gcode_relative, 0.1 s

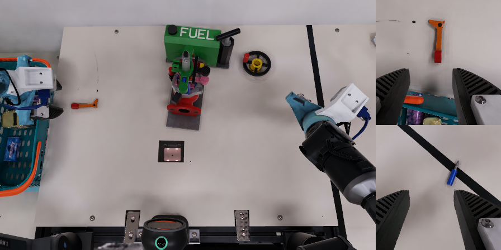R 319 -320 94, 52 -33 -79, -69 -71 -16, 52. L 369 337 68, 14 -30 -94, -99 -12 -11, 52. Camera 106 -15 709, 28 1 -96, 0 -100 -1

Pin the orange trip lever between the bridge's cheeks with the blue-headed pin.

T1 G91 G1 X1.0 Y-0.9 Z-1.8 A0.1 B0.8 C-1.4 S52.4
T2 G91 G1 X-0.9 Y0.5 Z-0.6 A0.1 B-0.2 C0.1 S52.5
